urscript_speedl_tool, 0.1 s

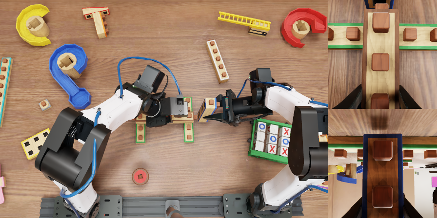R 149 828 257, -88 48 -1, 1 1 -100, 31. L 32 866 253, 51 86 -1, 2 -2 -100, 31. Camera 910, 2 95 31, 100 -2 0

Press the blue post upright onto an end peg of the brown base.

speedl(in_tool([-0.002, 0.006, 0.005, 0.00, 0.00, 0.00]), a=5) # right
rq_move(255) # right
speedl(in_tool([0.000, 0.000, 0.000, 0.00, 0.00, 0.00]), a=5) # left
rq_move(255) # left
